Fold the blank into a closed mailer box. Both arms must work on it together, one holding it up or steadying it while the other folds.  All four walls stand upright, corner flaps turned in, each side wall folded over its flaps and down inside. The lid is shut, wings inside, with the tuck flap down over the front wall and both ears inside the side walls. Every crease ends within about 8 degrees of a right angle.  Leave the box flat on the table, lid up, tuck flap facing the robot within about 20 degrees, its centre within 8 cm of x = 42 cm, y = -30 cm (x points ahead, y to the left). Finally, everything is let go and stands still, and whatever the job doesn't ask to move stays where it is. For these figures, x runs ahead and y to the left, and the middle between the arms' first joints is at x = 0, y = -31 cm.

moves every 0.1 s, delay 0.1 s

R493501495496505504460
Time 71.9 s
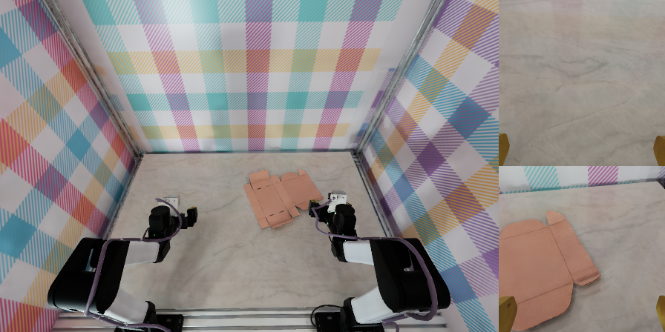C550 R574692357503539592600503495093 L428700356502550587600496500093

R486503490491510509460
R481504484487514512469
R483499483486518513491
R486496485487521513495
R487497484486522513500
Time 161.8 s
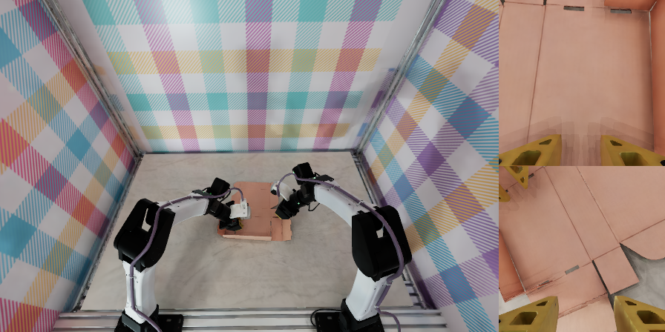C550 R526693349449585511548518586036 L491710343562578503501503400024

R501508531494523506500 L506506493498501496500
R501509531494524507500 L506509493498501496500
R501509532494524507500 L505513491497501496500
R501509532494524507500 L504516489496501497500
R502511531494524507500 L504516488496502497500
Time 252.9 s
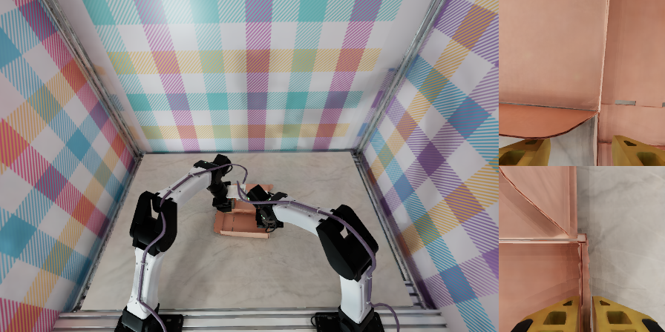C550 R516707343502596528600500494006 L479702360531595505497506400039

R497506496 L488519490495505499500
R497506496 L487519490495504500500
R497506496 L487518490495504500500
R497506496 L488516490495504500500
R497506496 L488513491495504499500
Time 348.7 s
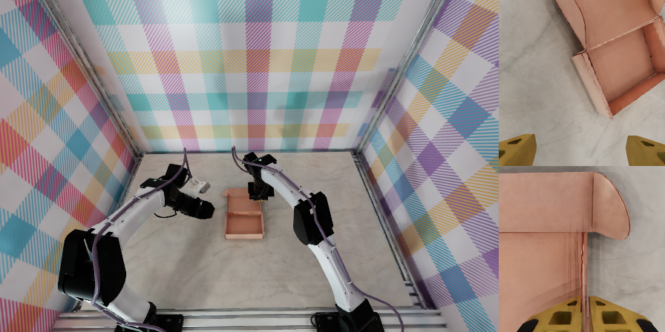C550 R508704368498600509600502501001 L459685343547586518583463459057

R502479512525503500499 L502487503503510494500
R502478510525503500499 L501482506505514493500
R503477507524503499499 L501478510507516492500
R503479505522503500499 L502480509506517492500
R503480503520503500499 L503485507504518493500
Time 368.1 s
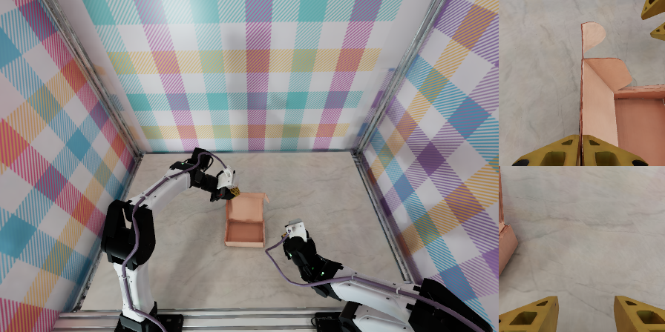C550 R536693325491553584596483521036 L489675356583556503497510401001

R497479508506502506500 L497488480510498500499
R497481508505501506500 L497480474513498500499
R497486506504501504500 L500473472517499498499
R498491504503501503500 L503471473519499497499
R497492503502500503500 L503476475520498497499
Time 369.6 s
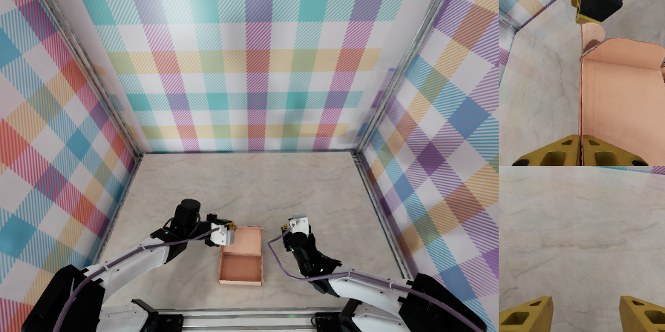C550 R537691331493545589599493511043 L486681324584545532498561421001

R510511502501508507500 L501499490527498496499
R505502500502505505500 L501509495515498499499
R505503499501504503500 L501517499503497501499
R506504499501504502500 L502521505495496501499
R505504499501503502500 L502521509493495501499
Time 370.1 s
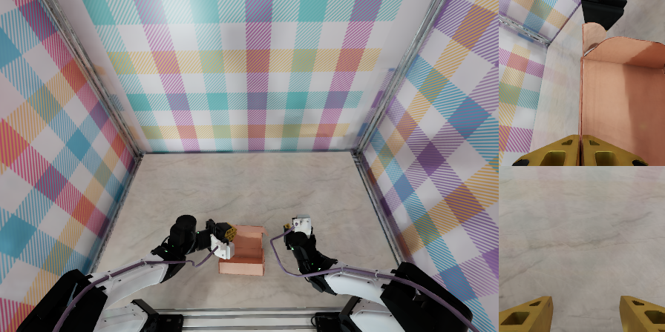C550 R539694333497544590600498504043 L487682323584533543500579439001

R506505498500503501500 L502514514495494499499
R506505498500503501500 L504504518499494498499
R506506498500503501500 L505500522500493497499
R506506498500503501500 L504503525500492498499
R506506498500503501500 L503507526499492498499
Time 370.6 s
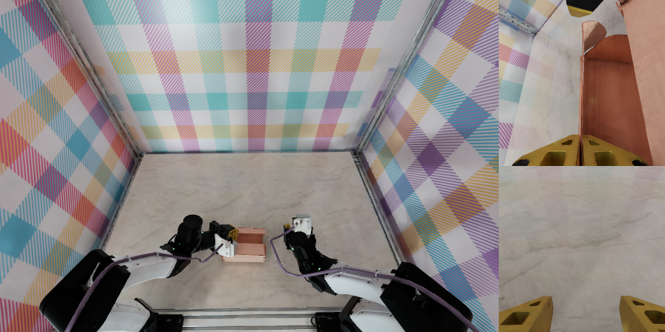C550 R539693333497544590600499504043 L488690326583537542501575434001

R506506498500503501500 L501511526497492499499
R506506498500503501500 L500516525496491501499
R500500500500500500500 L500500500500500500499
R500500500 L500500500
L498500493
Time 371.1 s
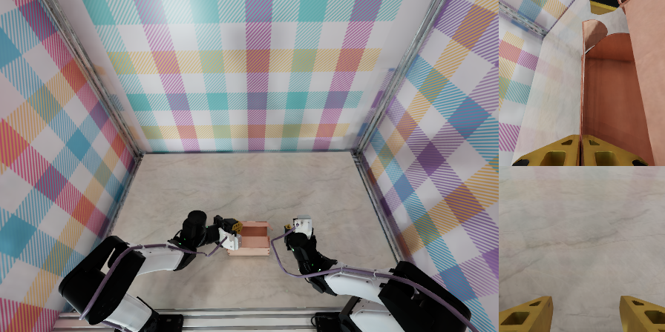C550 R540694333498544590600499503043 L491689331584533544505576435001

L497501495
L496501496
L496501496
L495503502495500503499
L493506508492500505499
L495503515491500506499
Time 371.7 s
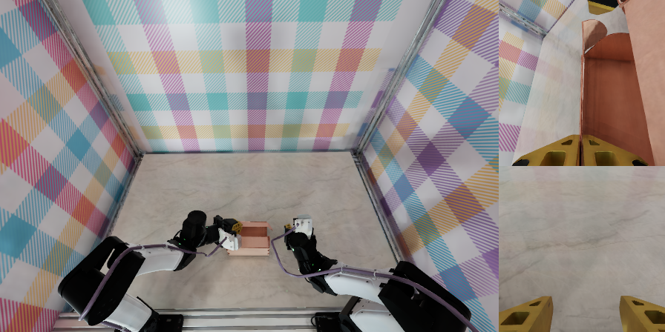C550 R540694333498544590600499503043 L491689331584533544504576436001

L495500522492500506499
L495497530493500504499
L498494535494501501499
L499491538494501499499
L499489539495502498499
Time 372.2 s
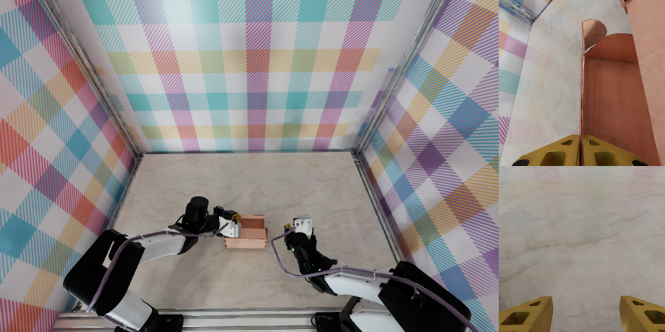C550 R540694333498544590600499503043 L489690339581542542500570429001

L499487539496502498499
L499486540496502498499
L500482536498501498499
L501477533501501498499
L501473519506501497499
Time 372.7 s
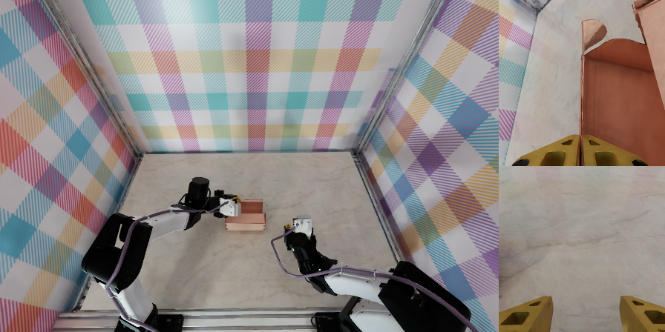C550 R540694333497544590600499504043 L489687356580544541501567426001

L502472510510500497499
L501473498515500497499
L501468491521500496499
L501465485528499496499
L503461485533499495499
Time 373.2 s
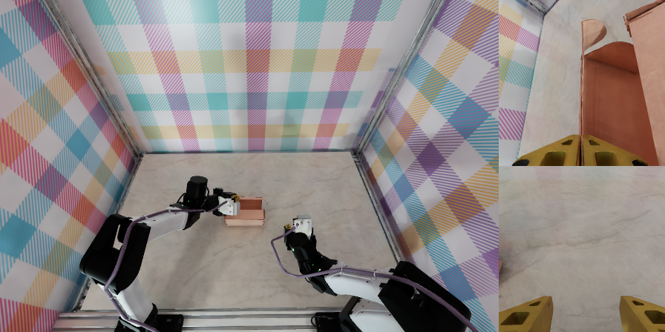C550 R540694333497544590600499504043 L488685355580541543501572430001

L505461485536499495499
L504463487537498495499
L503464488537497495499
L503466487537497495499
L502470486534497496499
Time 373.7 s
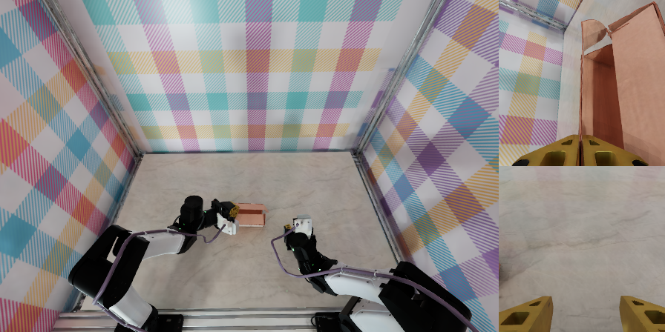C550 R540694333497544590600499504043 L488684345582526551500589455001

L501473486531497496499
L501474493525497496499
L501479498519497496499
L501483501514497496499
L500487500511498497499
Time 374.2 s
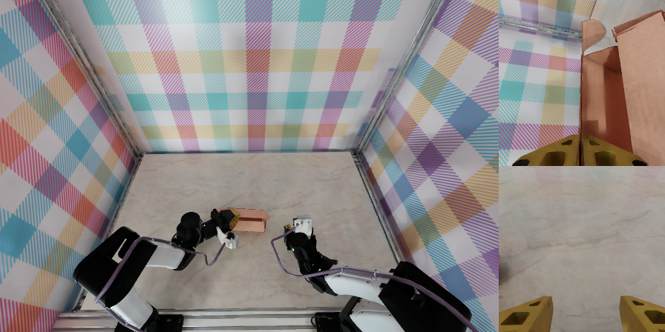C550 R540694333497544590600499504043 L489683338583514555499597476001

L501490499509498497499
L501489499508498497499
L501491499507498498499
L501492499506498498499
L501494500506498498499
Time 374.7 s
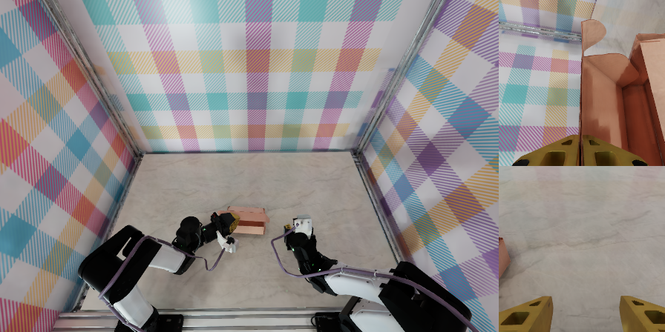C550 R540694333497544590600499504043 L489685336583513554498598480001

L500493502506498498499
L500491503505497498499
L500489504505497497499
L500489504505497497499
L500489504505497497499
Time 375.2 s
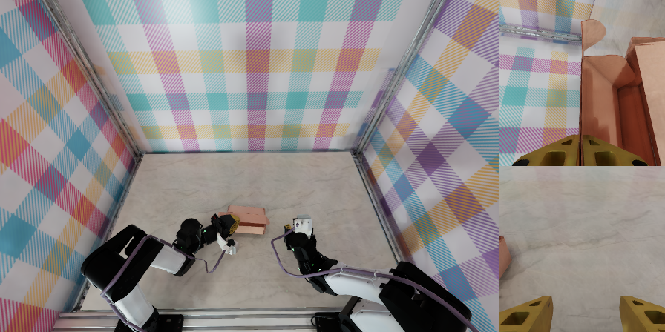C550 R540694333497544590600499504043 L489686335583513554498598481001

L500489505505497497499
L500489505505497497499
L500488505505497497499
L500488505505497497499
L500488505505497497499
L500488505505497497499
L500488505505497497499
L500488505505497497499
L500489504504498497499
L500491503503499498499
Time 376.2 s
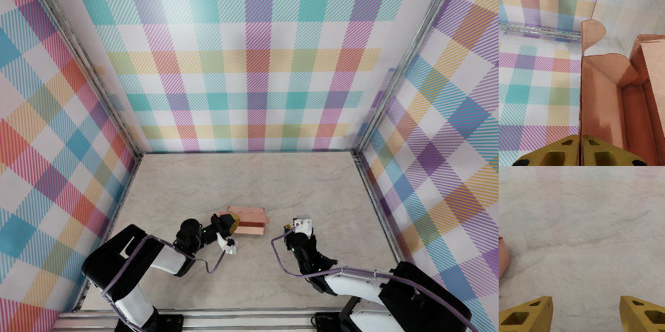C550 R540694333497544590600499504043 L489685336583511555499598483001

L500494502
L501496501
L501496501
L500496501
L500496501
L500496501
L501496501
L501496501
L501496501
L500496501
R491500496499493502486 L500496501
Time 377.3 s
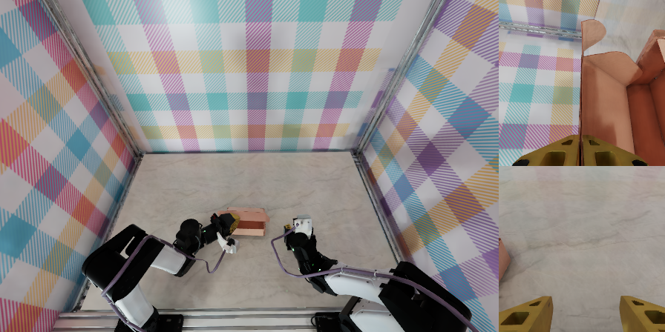C550 R540694333497544590600499504043 L489684336582510556499599484001

R482500492499485504486 L501496501
R476500488499478506492 L501496501
R472500487500474506500 L500496501
R469499486500472506500 L500496501
R466497485500471506500 L501496501
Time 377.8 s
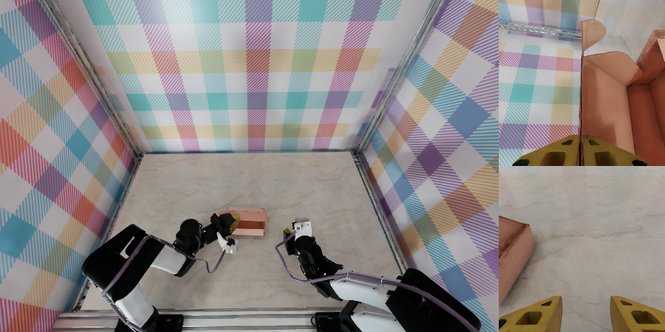C550 R537695330482545587598504518030 L489684336582510556499599484001

R467495485501471506500 L500496501
R470494485502473506500 L500496501
R476496488502478504500 L500496501
R478495489502481504500 L500496501
R480494491502483504500 L501496501
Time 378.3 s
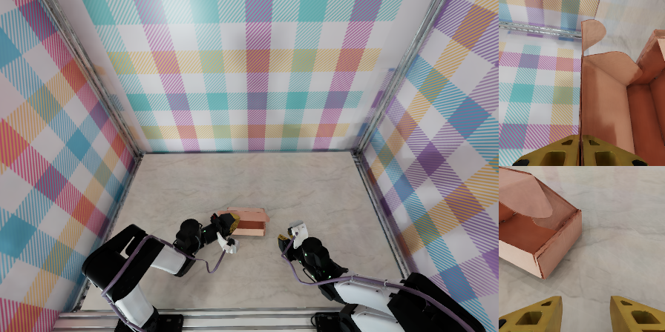C550 R529696325456545578589510544030 L489684336582510556499599484001

R482496491502484503500 L500496501
R484497491502485503500 L501496501
R487498492501488502500 L500497501
R489502493501488500500 L500497501
R490506493500488499500 L501497501
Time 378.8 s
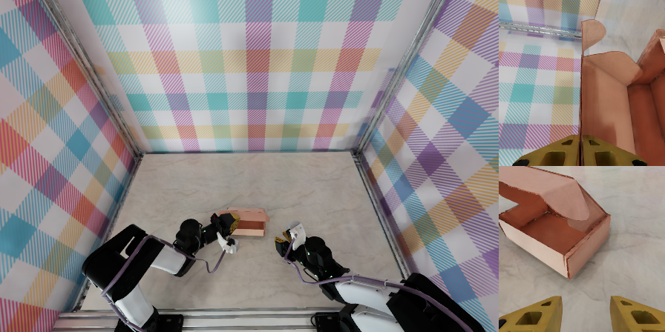C550 R525694323443542571581514557030 L489684336582510556499599484001

R492506495500489499500 L501497501
R493505495500492499500 L500497501
R494502496501494500500 L500497501
R494501497501495500500 L500497501
R495502497500496500500 L500497501
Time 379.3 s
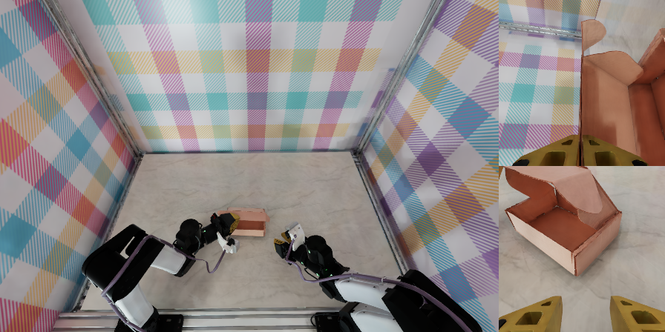C550 R524695322438542566576513563030 L489684336582509556500599484001

R495502498500496500500 L500497501
R496502498500497500500 L500497501
R496502498500497500500 L500497501
R496502498500497500500 L501497501
R496502498500497500500 L501498501
R496502498500497500500 L500498501
R496502498500497500500 L500498501
R496502498500497500500 L501497501
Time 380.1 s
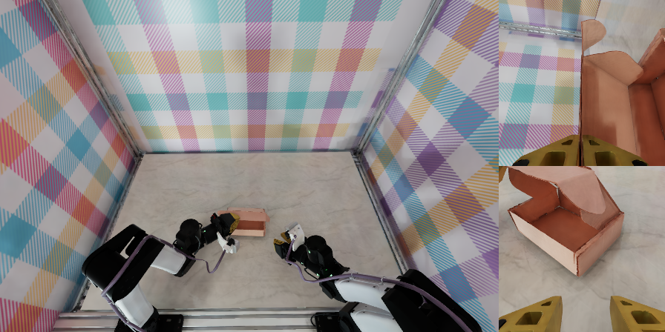C550 R524695322437542566576513564030 L489684336582509556500599484001

R497502498 L501497501
R498501499 L501498501
L501498501
L500498501
L500498501
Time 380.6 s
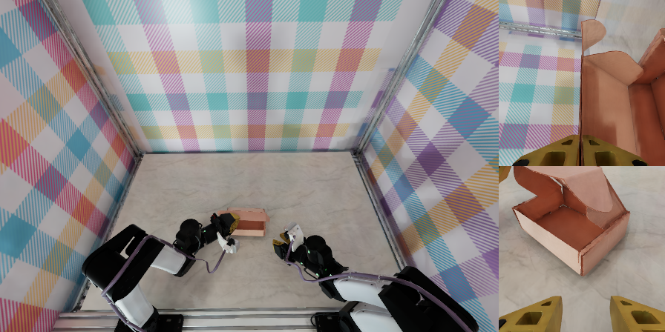C550 R523696321436542564574513566030 L489684336582509556500599484001

L501498501
L501498501
L501498501
L501498501
L501497501
L500498501
L500498501
L500498501
R508500505500508498514 L499507491494499500499
R515500510500515496514 L498517481488499501499
R523500514500522495508 L497524476482499501499
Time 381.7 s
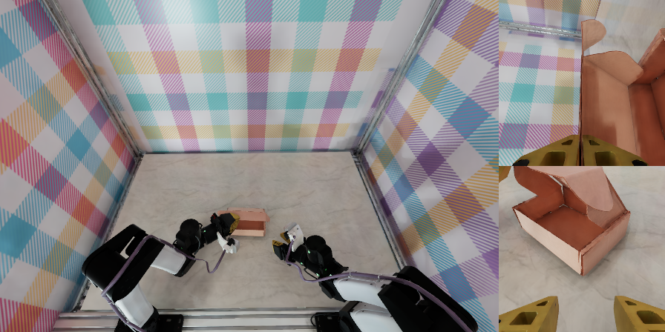C550 R523696322437542565575513565039 L489684335582510556500599483001

R528499515500527494500 L496528475477500502499
R530499516500529494500 L496527486477498502499
R532499517500531494500 L496527492477497502499
R534498518500532494500 L497530495476496503499
R533494519501532495500 L497529498476496503499
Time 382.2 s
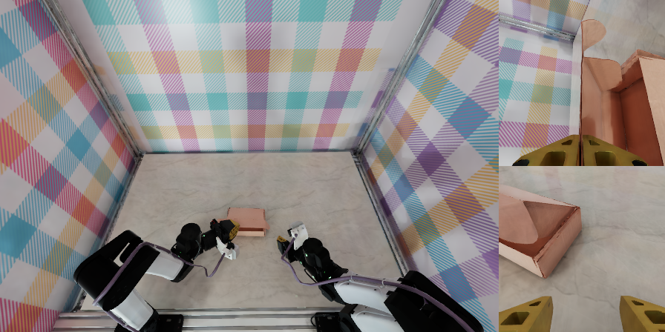C550 R531697325460546579590504543043 L488689330582519554501594466001

R531490519502531496500 L499525503476496502499
R529490517502530496500 L500521508476495501499
R522493512501523497500 L499517506481496501499
R519495511500521497500 L498519505480496501499
R516495510500519498500 L496521505480496501499
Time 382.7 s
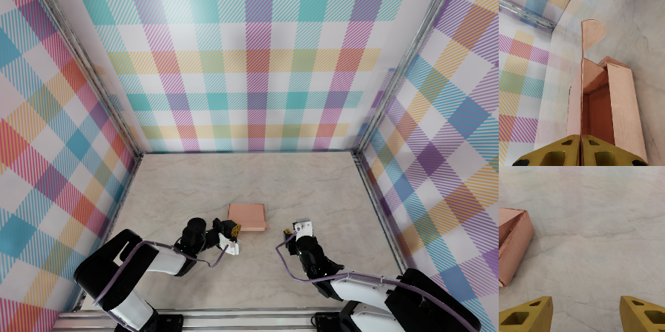C550 R539696330486545588599498516043 L490694332580530552503585447001

R513494509500517499500 L496520507481496501499
R508494506501512500500 L496518507484496501499
R505496504500508500500 L497518505485497501499
R501497503500506501500 L497518505486498501499
R499496503500504501500 L497516506486498501499
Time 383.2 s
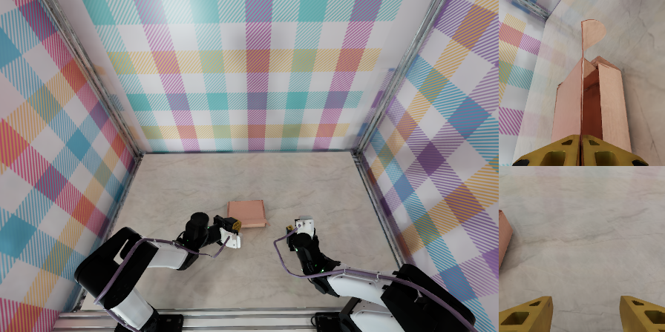C550 R542695332496545589600497505043 L490695336578535552507578438001

R498494503501504501500 L497515506487498500499
R498493503501504501500 L498514502489499500499
R499494503501504501500 L498515498490500501499
R500494503501504501500 L498515497491501501499
R500494503501504501500 L498514497492501502499
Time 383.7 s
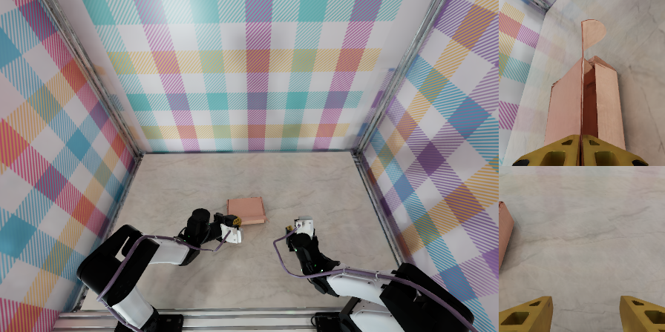C550 R542696332496546589600498505043 L490695339577536553510575434001

R500494503501504501500 L498513497492501502499
R500494503501504501500 L498513496492501501499
R500494503501504501500 L498513496493501501499
R500495503500503500500 L498512497493501501499
R501497501 L498512496493501501499
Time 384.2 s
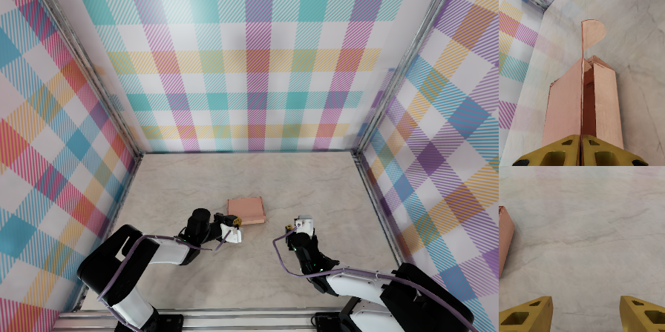C550 R541694333497545589600499504043 L490695339577537553510574433001

R502500500 L498512496493501501499
R502501499 L498512496493501501499
L498512496493501502499
L498512496493501502499
L498511497494502501499
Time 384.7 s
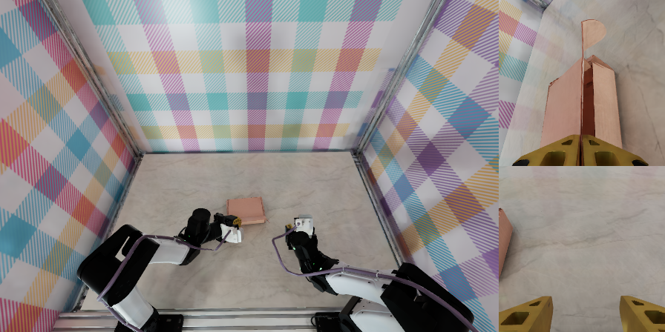C550 R541694333498545589600499503043 L490696339577537552510573433001

L499509498495501501499
L499509498495502501499
L499508498496501501499
R500498500 L499508498496501501499
L499508497496501501499
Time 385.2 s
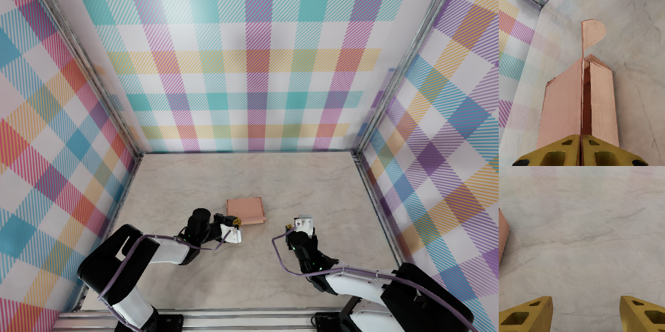C550 R542695333499546589600498502043 L489697339576539552510573432001

L499508497496502501499
R500498500 L499508497496501501499
R500498501 L499508497496502501499
R500498501 L499508497496502501499
R500498500 L499508497496501501499
R500498500 L499508497496501501499
R500498501 L501510498496501500499
L502513499497501500499
L502513499496502500499
L502508499
L503501499499502499515
L503500498499503499515
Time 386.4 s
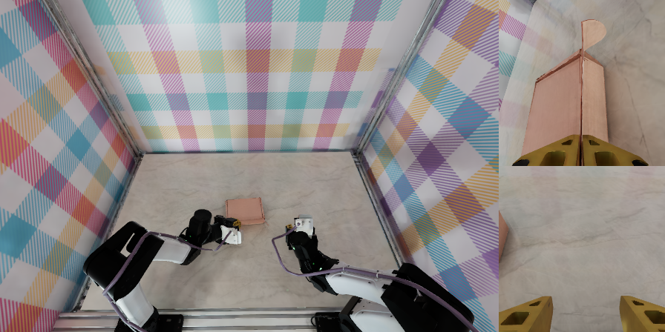C550 R542695333499546589600498502043 L489700338576541551509570429002

L493499495498504498512
L483499493498504498500
L473499491498504498500
L469499487498504499500
L469496485500505500500
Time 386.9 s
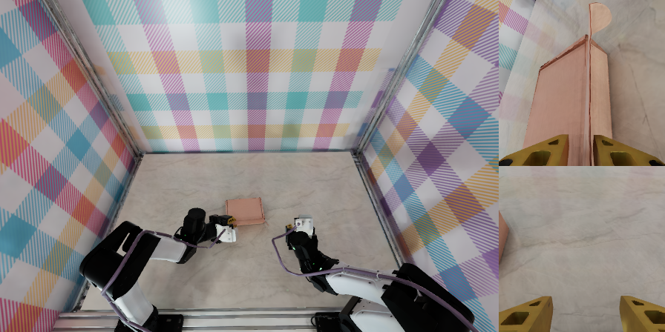C550 R542694333499546589600498502043 L483700339576541551511569428015

L469496486500505501500
L479500487499505501500
L489504487499504502500
L498505486498505501500
L500504487499504501500
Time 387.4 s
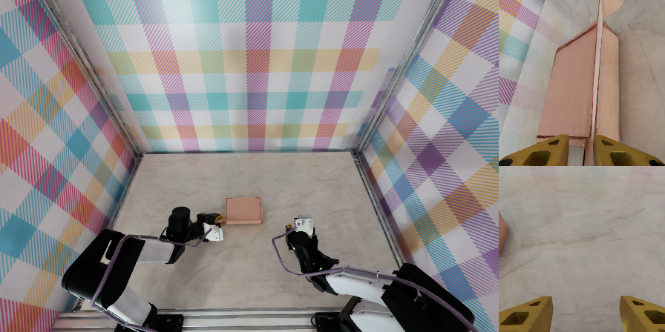C550 R542694333499545589600498502043 L474697340575539553512571431015

L501506485499504501500
L501508482500503500500
L502512477500503500500
L502513477500503500500
L503512480498504501500
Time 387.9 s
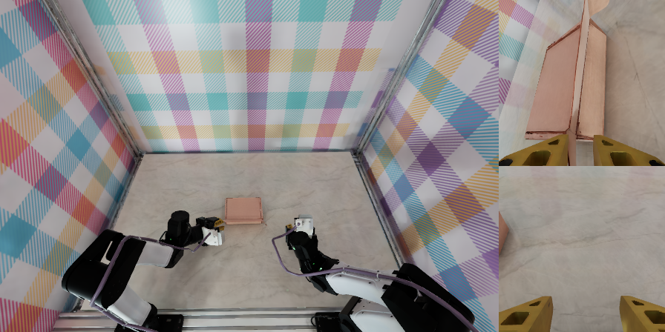C550 R542694333499545589600498502043 L473700337575540553512571430015

L503512484496504501500
L496507481495504501500
L488504474493504501500
L481495474497503501500
L477485479501501501500
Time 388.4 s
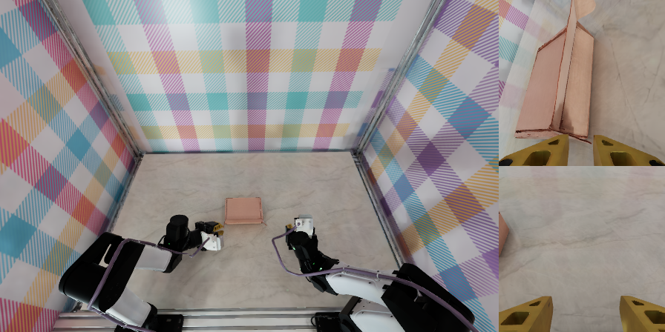C550 R541694333499545589600498502043 L472701333576540551510570429015

L482487486501495497528
L488495489499489494528
L491504490494483491515
L490500497495478489500
L491494500496476487500
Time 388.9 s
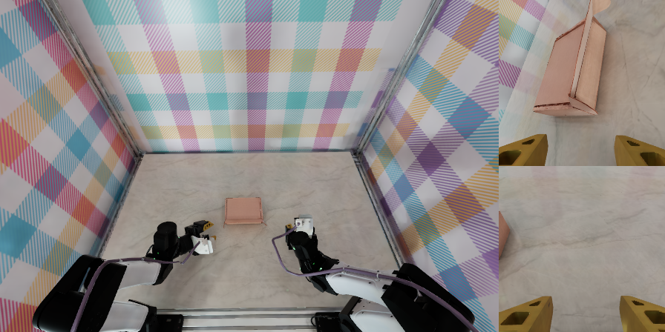C550 R541694333498545589600498503043 L465697329571537560522569431042

L490493501497475486500
L489494501496474486500
L487495501496474486500
L486497500495473487500
L484499499494473487500
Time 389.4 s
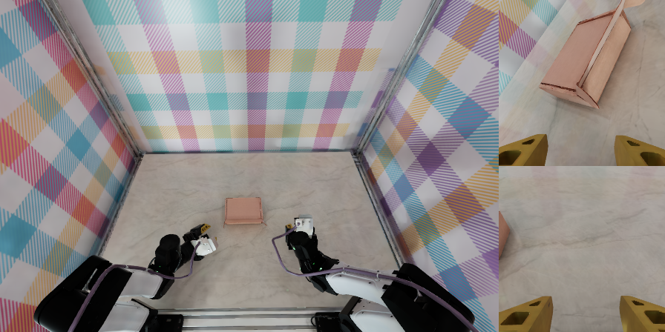C550 R541694333498545589600498503043 L464696328558533575549559436042

L484501498494473487500
L482501498495472487500
L482500498495472488500
L481502497495472489500
L480503496494472489500
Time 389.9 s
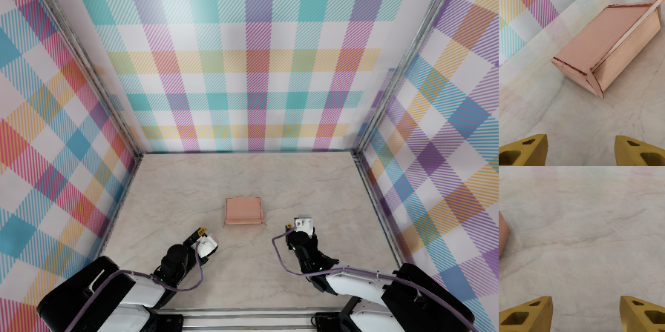C550 R541694333498545589600498503043 L462697327541533585572546448042

L479506495493472490500
R501499500501501500500 L478508494492472492500
R503499500501502500500 L479509494492472493500
R489501498502502499500 L480507495493473493500
R475505497502502498500 L481504496494474493500
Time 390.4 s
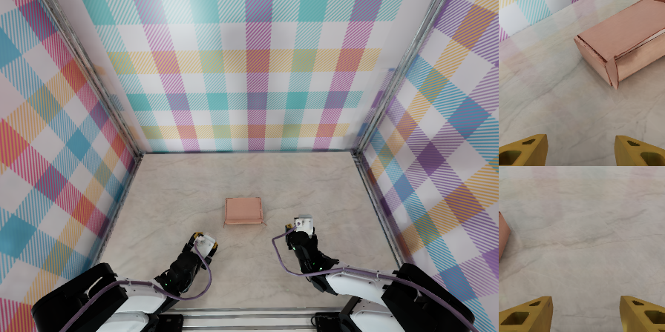C550 R541694333498545589600499503043 L460698325523535591587534465042

R474506497501502498500 L482504497496479496500
R473508497501503499500 L484503497496480496500
R475509497501505500500 L487502496496482495500
R473511496500504499500 L489500496497483495500
R476511496500503499500 L490499496498485496500
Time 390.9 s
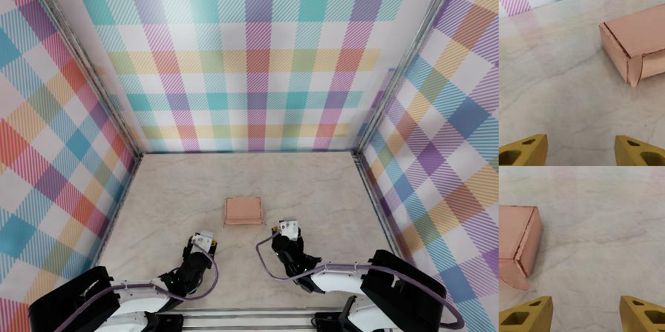C550 R527695331494544590600498508043 L457698324506540592596521485042

R485510497500504499500 L489500496498486497500
R489512496499504498500 L489500497498488498500
R492512496499504497500 L490499497498489499500
R494512496499503496500 L491498497499491500500
R498513496498503495500 L492498497500492501500
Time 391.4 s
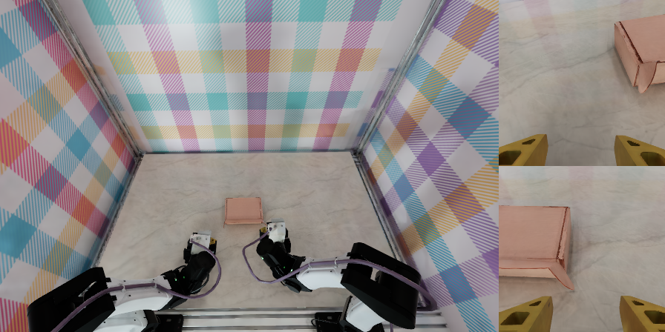C550 R517696331491542590600501509043 L457698324498542591599513496042

R500514496498503495500 L492498497500493501500
R501514496498503495500 L492498498500494502500
R502514496498503495500 L494495498499490497500
R503513497498503495500 L496493498499485493500
R505512497498503495500 L496493498499486493500
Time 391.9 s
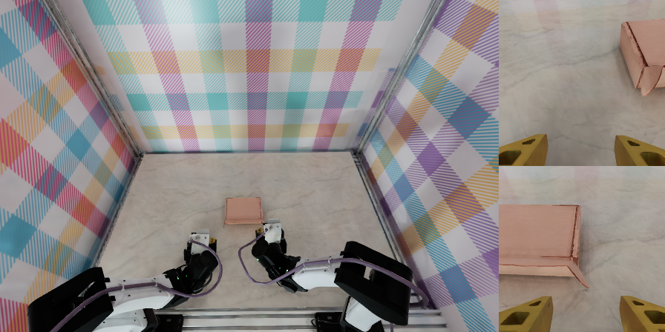C550 R514696331490542590599502510043 L457698324494544590600508503042

R506512497498503495500 L492497497500489497500
R507513497498503495500 L487503495499493503500
R507513497498503494500 L488503495499495505500
R507513497498503494500 L489502496500497506500
R507513497498503494500 L490501497500497506500
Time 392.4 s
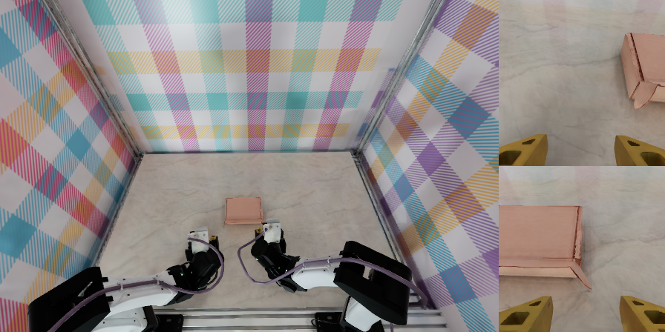C550 R513696331490542590599503510043 L458696325491545589599498511042

R507512497498503494500 L491500497500497507500
R508512497498503494500 L491500497500497507500
R507511497498502495500 L491500497500497507500
R507509497498502496500 L492500497500498506500
R506509497498502496500 L492499497501498506500
